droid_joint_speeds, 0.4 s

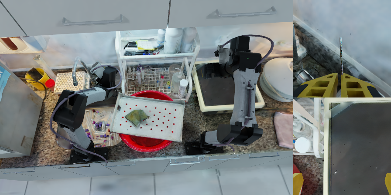R joints -12 77 98 -84 -7 -10, 274 -347 307, 47 3 -88, 1 -100 -3, 94. L joints -23 101 52 23 -42 -42, 460 233 140, 87 36 -33, 47 -81 36, 2. Camera -197 -5 967, 48 -1 -88, -6 -100 -2

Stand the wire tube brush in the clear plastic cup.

[0.00, 0.00, 0.00, 0.00, 0.00, 0.00, 0.00, 0.00, 0.00, 0.00, 0.00, 0.00, 0.01, 0.54]
